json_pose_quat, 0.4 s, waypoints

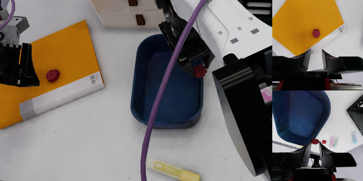R 356 -110 113, 14 10 -98, 49 -87 -2, 30. L 337 307 99, 45 -12 -89, -20 -98 3, 42. Camera 4 -194 689, 43 31 -85, 14 -95 -27
{"right": {"position": [0.356, -0.110, 0.113], "rotation": [0.031, -0.964, -0.250, -0.083], "gripper": 0.030}, "left": {"position": [0.337, 0.307, 0.099], "rotation": [0.038, 0.967, -0.094, 0.236], "gripper": 0.042}}

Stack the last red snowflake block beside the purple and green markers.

{"right": {"position": [0.281, -0.207, 0.112], "rotation": [0.000, -0.994, 0.034, -0.099], "gripper": 0.019}, "left": {"position": [0.338, 0.316, 0.109], "rotation": [0.037, 0.952, -0.108, 0.284], "gripper": 0.041}}
